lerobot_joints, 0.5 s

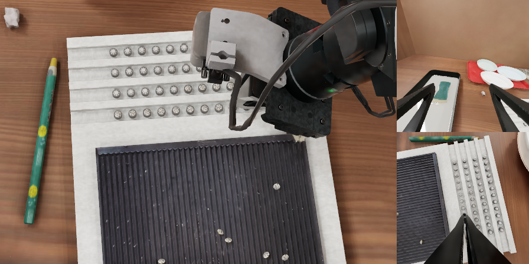R joints 18 97 52 -33 -26 -65, 277 -83 45, 4 48 -88, 100 -8 0, 5. L joints 5 2 1 -5 3 -5, 243 265 178, 100 5 -9, 6 -99 11, 95. Camera 4 8 730, 33 -7 -94, 1 -100 7
{"right_j1.pos": 18.1, "right_j2.pos": 96.7, "right_j3.pos": 52.0, "right_j4.pos": -33.4, "right_j5.pos": -26.0, "right_j6.pos": -64.8, "right_grip.pos": 5, "left_j1.pos": 4.7, "left_j2.pos": 1.7, "left_j3.pos": 1.4, "left_j4.pos": -4.8, "left_j5.pos": 2.7, "left_j6.pos": -5.4, "left_grip.pos": 100}

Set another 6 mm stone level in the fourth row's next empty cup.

{"right_j1.pos": 15.2, "right_j2.pos": 97.5, "right_j3.pos": 47.2, "right_j4.pos": -25.4, "right_j5.pos": -33.0, "right_j6.pos": -64.1, "right_grip.pos": 2, "left_j1.pos": 4.7, "left_j2.pos": 1.7, "left_j3.pos": 1.4, "left_j4.pos": -4.8, "left_j5.pos": 2.7, "left_j6.pos": -5.4, "left_grip.pos": 100}
